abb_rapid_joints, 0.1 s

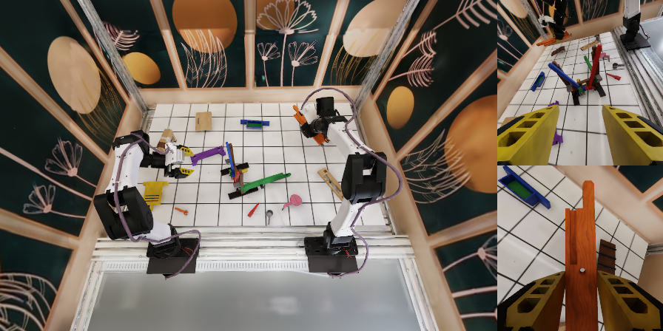R joints 6 103 82 -29 -2 -30, 481 -261 154, 62 9 -78, 48 -83 29, 38. L joints 15 83 69 -80 62 111, 257 220 229, 18 -87 -47, -97 -7 -24, 54. Camera -182 3 951, 51 1 -86, -1 -100 -1
T_ROB_R: MoveAbsJ [6.0,103.4,81.7,-29.4,-2.4,-30.3], vmax, fine, tool0;
T_ROB_R: g_MoveTo 37.8;
T_ROB_L: MoveAbsJ [14.9,83.1,68.6,-80.3,62.2,111.2], vmax, fine, tool0;
T_ROB_L: g_MoveTo 54.0;

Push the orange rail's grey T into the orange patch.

T_ROB_R: MoveAbsJ [15.0,100.1,83.3,-27.8,-0.5,-40.7], vmax, fine, tool0;
T_ROB_R: g_MoveTo 0.0;
T_ROB_L: MoveAbsJ [16.6,75.4,79.5,-76.1,64.7,107.4], vmax, fine, tool0;
